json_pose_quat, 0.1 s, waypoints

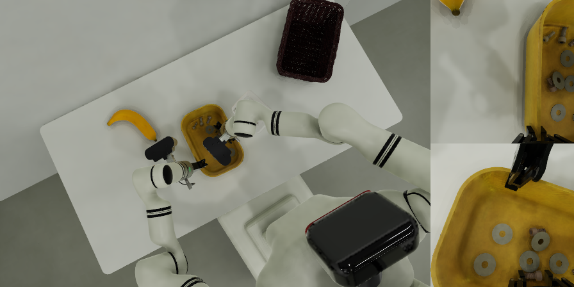R 378 33 22, 11 13 -99, 97 21 14, 32. L 318 158 49, -7 -29 -95, -8 -95 29, 9. Camera 273 122 1007, 9 -5 -99, -53 -85 0
{"right": {"position": [0.378, 0.033, 0.022], "rotation": [0.004, 0.622, 0.778, 0.086], "gripper": 0.032}, "left": {"position": [0.318, 0.158, 0.049], "rotation": [0.147, 0.988, -0.045, -0.031], "gripper": 0.009}}

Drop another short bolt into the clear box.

{"right": {"position": [0.377, 0.035, 0.021], "rotation": [0.002, 0.622, 0.778, 0.087], "gripper": 0.016}, "left": {"position": [0.317, 0.159, 0.049], "rotation": [0.151, 0.987, -0.042, -0.029], "gripper": 0.004}}
